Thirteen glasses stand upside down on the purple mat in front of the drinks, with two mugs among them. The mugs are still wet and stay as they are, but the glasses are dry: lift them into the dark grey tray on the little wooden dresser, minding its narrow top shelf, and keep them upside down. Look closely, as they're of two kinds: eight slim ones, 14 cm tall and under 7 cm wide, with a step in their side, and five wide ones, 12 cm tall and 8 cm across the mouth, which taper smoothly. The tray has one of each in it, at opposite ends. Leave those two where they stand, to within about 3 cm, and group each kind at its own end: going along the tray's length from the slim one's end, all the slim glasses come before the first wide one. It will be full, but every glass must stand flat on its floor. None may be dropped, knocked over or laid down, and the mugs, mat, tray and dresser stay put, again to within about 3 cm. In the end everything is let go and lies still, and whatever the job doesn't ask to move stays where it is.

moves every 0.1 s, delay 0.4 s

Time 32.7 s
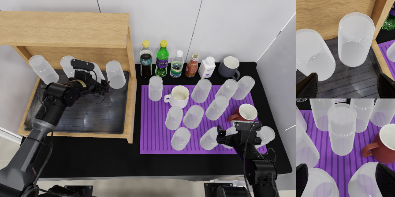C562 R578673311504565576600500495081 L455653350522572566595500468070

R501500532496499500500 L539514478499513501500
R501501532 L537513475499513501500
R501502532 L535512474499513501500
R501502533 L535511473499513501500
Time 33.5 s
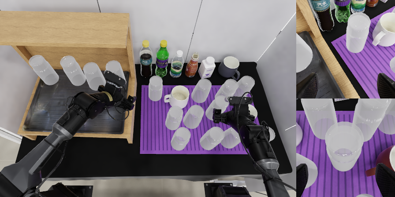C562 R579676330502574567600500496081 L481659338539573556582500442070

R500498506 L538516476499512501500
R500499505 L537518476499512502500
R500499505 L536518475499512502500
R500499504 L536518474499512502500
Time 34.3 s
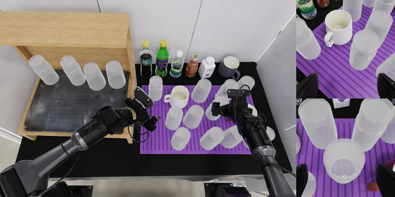C562 R579676336502574567600500496081 L506663322554573543563500422070

L522513485500507501500
L521511486500506501500
L523511485500507501500
L517509490500505500500
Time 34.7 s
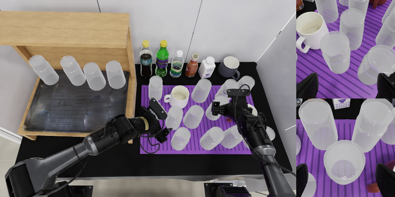C562 R579676337502574567600500497081 L517667313558573536553500415070

L514508492501504500500
L513508493500503500500
L514509492500503500500
L512508493
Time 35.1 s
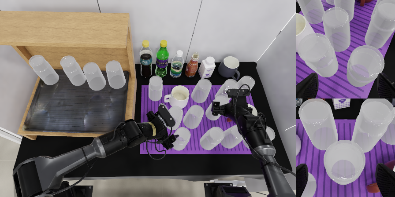C562 R579676337502574567600500497081 L523670308560573532547500412070

L511507494500503500500
L510507495
L510507496
L510507495500502500500
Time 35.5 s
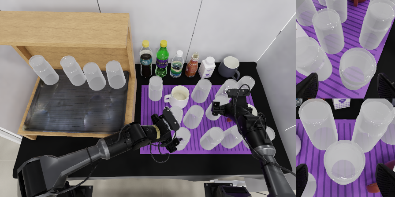C562 R579676337502574567600500497081 L526672306561573530544500410070

L508506496
L505504498
L504504499
L503503500
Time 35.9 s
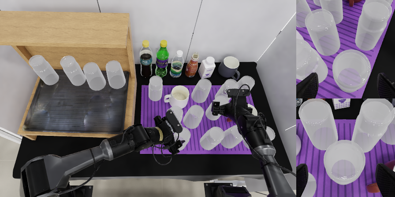C562 R579676337502574567600500497081 L529673304562573529542500409070

L503503500
L503503500
L503503499
L502502499
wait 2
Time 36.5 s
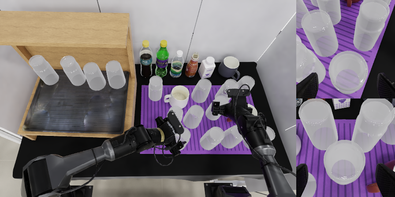C562 R579676337502574567600500497081 L530674304562573528542500409070

hold
R501508505 L504509502500500501511
R501514509 L507516504500500501511
R501515510 L508517504500500500505
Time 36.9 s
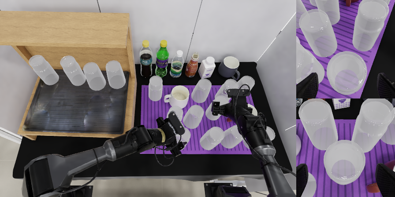C562 R579676337502574567600500497081 L530675304562573528541500409070

R501518507 L507515503
R501518505 L505514503
R500517504 L503514502
R501515502 L502514501
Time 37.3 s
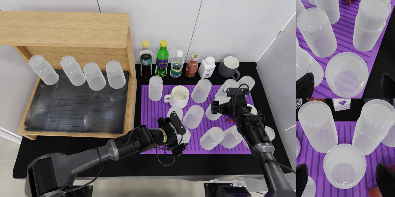C562 R579677339502573568600500497081 L532677304562573528541500409080

R501514501 L501514501
R501513501 L501513501
R501514501 L501513501
R501513501 L500512501
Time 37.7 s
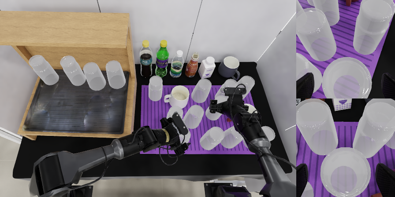C562 R579681342502573568600500497081 L535681306563572528541500409080

R501511499 L499509501
R501508498 L498507500
R501506497 L497505500
R501506497 L497505500
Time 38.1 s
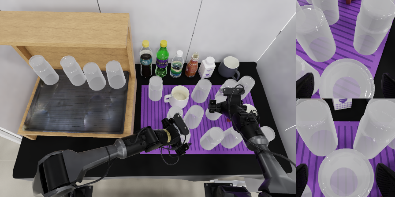C562 R579684343502573568600500498081 L536683306563572528541500409080

R501506497 L497505500
R501506497 L497505500
R501505497 L497504500
R501503498 L498503500
L498501500
hold
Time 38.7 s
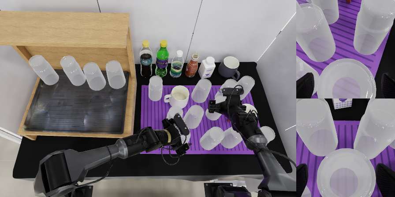C562 R579685343502573568600500498081 L536685306563573528541500409080

hold
hold
hold
R500500500501501500460 L500499501500500500460
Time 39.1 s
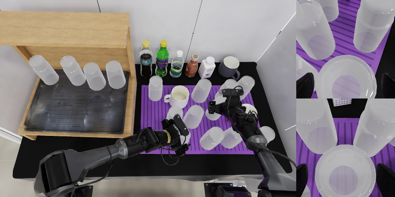C562 R579686343502574567600500497081 L536686306562573528541500409080

R500500500500501500460 L500499500500500500460
R499500500500501500460 L500499500500500500460
R499500500500500500460 L500499500500500500460
R499500500500500500460 L500500500500500500460
R499500500500500500460 L500500500500500500460
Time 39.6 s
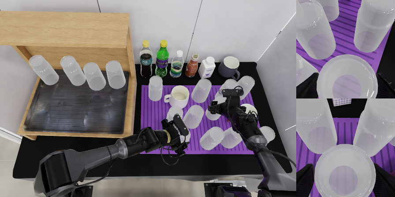C562 R579686343502574568600500497063 L535686306562573528541500409063

R499493499 L497490500
R499486499 L495480501
R498475496 L486472503500498500490
R498464494501499500490 L480464505500497499490
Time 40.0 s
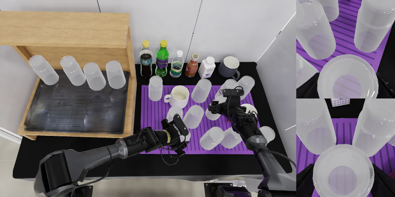C562 R579686343503574568600500496060 L535686306562573528541500409060

R496452492503498499490 L475458509501495497490
R495444492505498499490 L472457512502495496490
R493442491506497499490 L470459513502494496490
R492443489505497500490 L468463513502494496490
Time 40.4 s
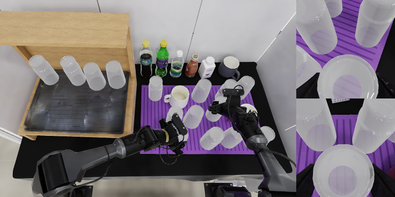C562 R579685341503576564600500495060 L532684306559576527542500409060

R490444487505496500490 L468465513501494497490
R489445487505495500490 L469465514501494497490
R485447487505494500490 L470464515501494497490
R482448488505493500490 L471461516502493497490
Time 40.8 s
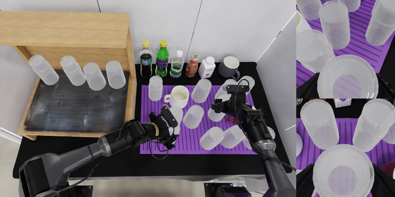C562 R578673338502577564600500497060 L522674310558576531548500412060

R479454489505492500490 L471459516503493496490
R478459489505492500490 L471459516503493496490
R475466489505491501490 L468462517503493496490
R473470489506490501490 L467464517502493496490
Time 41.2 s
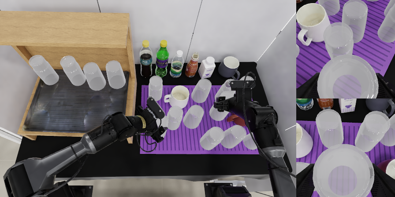C562 R575660334499577563600500502060 L511667314554577535554500416060

R472475489506489501490 L466467516502493497490
R471478489506488501490 L465469515502492497490
R472481487506488501490 L464472514503492497490
R472483486506488502490 L463475515503491496490
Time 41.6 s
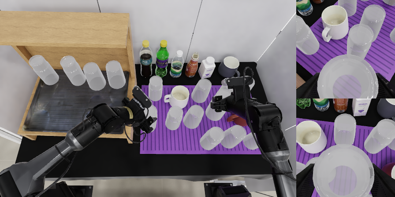C562 R567652330493578563599500511060 L500658320551576540561500421060

R472486484505488502490 L463479515503491496490
R473491483505488501490 L462481515503490497490
R474495481504488501490 L462485515503490497490
R476497480504489502490 L461489514502490498490
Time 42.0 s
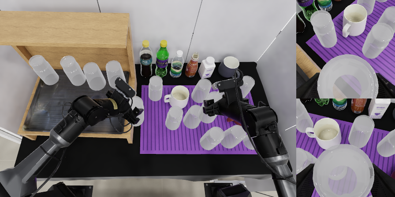C562 R558650327485577562597500523060 L487653325547576544569500427060

R478497480505489502490 L462492514502490498490
R478498481505489503490 L462493514502490498490
R478498483506489503490 L462493515503489498490
R478499485506489503490 L462493515503489498490
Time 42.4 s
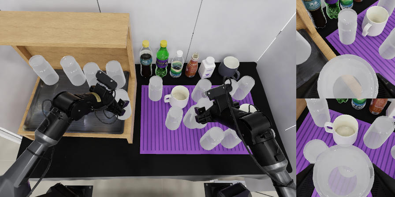C562 R549651321477577559593500536060 L474650331542575550577500436060

R476500487506489504490 L462493515503489498490
R476501489506489504490 L462492516503489498490
R475501492506490504490 L462491516504489498490
R474502493505490504490 L462491517504489498490
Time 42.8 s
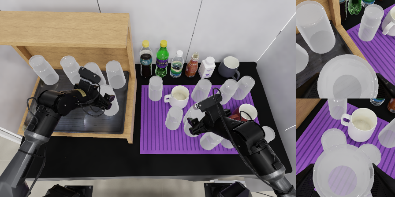C562 R542656314470578555588500548060 L460651336535576555584500446060

R473502496505491504490 L462491517503489498490
R473504498505491504490 L463491518503489498490
R473506501505492504490 L463490520504488499490
R473508503504492503490 L462489519504489499490
